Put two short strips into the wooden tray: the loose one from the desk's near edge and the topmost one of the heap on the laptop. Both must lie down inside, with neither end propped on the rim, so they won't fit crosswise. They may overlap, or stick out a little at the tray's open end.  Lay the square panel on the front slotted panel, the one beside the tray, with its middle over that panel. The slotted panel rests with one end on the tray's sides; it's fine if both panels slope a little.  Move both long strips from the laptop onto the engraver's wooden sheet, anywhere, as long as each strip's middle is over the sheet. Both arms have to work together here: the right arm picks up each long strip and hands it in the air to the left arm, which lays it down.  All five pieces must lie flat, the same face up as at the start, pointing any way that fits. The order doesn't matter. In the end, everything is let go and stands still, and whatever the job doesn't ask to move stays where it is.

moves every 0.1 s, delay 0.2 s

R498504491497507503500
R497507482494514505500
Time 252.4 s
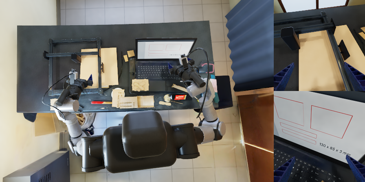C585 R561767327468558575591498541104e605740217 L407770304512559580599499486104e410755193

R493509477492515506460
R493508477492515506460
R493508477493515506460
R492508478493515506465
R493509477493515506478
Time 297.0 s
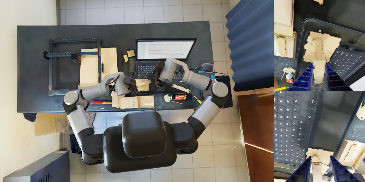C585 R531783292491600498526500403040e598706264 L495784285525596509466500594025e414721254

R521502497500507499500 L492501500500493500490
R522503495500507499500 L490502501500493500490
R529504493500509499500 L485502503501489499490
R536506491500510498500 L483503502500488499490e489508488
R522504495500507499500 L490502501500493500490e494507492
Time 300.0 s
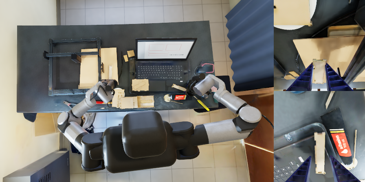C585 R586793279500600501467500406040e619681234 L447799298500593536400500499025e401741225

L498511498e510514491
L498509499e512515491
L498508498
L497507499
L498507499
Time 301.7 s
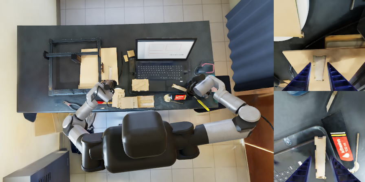C585 R588797279500600501467501406040e619684234 L445804297499594534400500498035e404746221

R500507499 L501464502e500494512
R499504501 L500467502e500494512
R499504500 L501482501
R500503500 L500495501
R499502500500500500460
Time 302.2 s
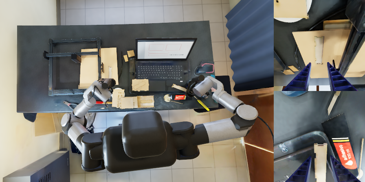C585 R588801279500600501467501406040e619687235 L445789298500594535400500498035e404744225

R499502500500500500460
R498502499499500501475
R498502499499500501475
R498502499499500500475
R498502499
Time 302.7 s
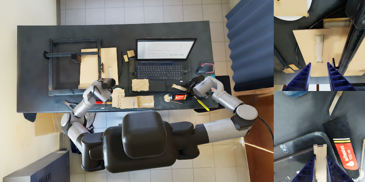C585 R589802279500600501467501406025e619687235 L445789298500594535400500498035e404744225

R498495499
R498488499
R499483500 Le495494503
R499484502 Le495493504
R499487502
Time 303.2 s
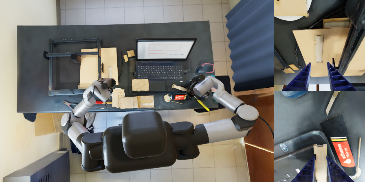C585 R588798278500600500467500406025e619685234 L445789298500594535400500498035e403743225

R500489502
R499491501
R499492501
R499493502
R500493502
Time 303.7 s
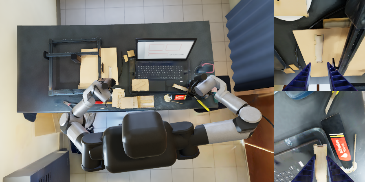C585 R588793278500600500467500406025e619680233 L445789298500594535400500498035e402742225

R499493502
R499494501
R499496501
R499498502 Le497496502
R499499502 Le497496502
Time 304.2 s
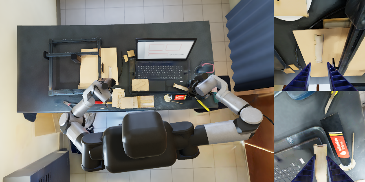C585 R588791278500600500467500406025e618678233 L445789298500594535400500498035e402742226

hold
hold
hold
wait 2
L512495497499508501512
L524491495499515501512
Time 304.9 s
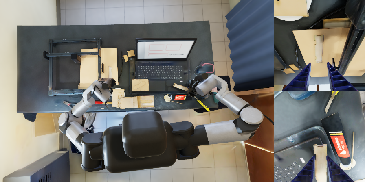C585 R588790278500600500467500406025e618678233 L446789297500594535400500501037e402740227

L529488495500518501507
L530489493499519501500
L530491493499519501500e500486517
L530492494499519501500e500485518
R487497503500496501490 L529494494499520501500
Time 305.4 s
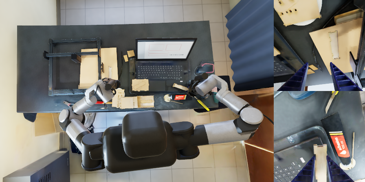C585 R588790279500600500467500406025e618679233 L460784294509595531405499530047e403738232

R474494505500491502490 L531496494499519500500
R466493508501488502490 L528499494499516501500
R466494509501488502490 L524500495499514501500e506490515
R467494509500489502490 L520500495499512500500e504489513
R468495511500489501490 L518500497499512501500
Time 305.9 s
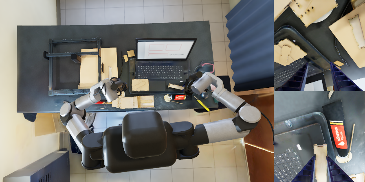C585 R574788281497600500483499401025e618686238 L475783291518595525421499561047e407734241

R467496514501488502490 L521501495499513501500
R469497514501489502490 L521500496499512500500
R470498514501489502490 L521501495499512500500
R468499515501489502490 L522501496499513501500
R471500514500490501490 L521501495499513501500e511492513
